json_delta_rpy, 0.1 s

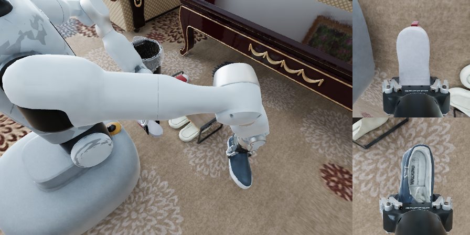R 497 -463 125, 7 -5 -100, 77 -64 9, 84. L 293 -41 91, -25 -46 -85, 95 8 -32, 77. Camera 11 -527 1003, 39 42 -82, 74 -68 1

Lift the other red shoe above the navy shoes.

{"right": {"position": {"x": -0.2, "y": 0.3, "z": -0.4}, "grip": 0.43}, "left": {"position": {"x": -0.4, "y": 0.2, "z": 0.1}, "grip": 0.36}}
